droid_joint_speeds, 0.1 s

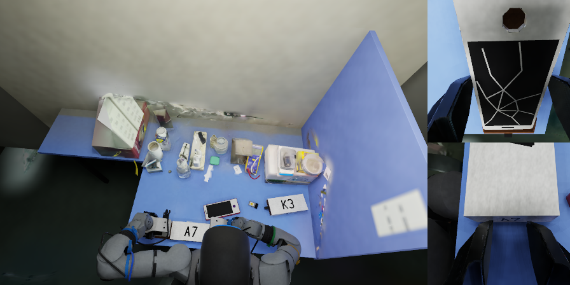R joints -35 -32 60 -30 31 57 24, 127 37 28, -13 66 -74, 98 -1 -18, 29. L joints -81 117 -119 -27 -7 9 -42, 127 288 49, 1 -7 -100, -100 1 -1, 64. Camera 6 42 1026, 50 2 -87, 8 -100 2

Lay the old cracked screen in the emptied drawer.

[0.00, 0.00, 0.00, 0.00, 0.00, 0.00, 0.00, 0.63, 0.02, -0.01, -0.02, -0.06, 0.09, 0.12, 0.07, 0.36]
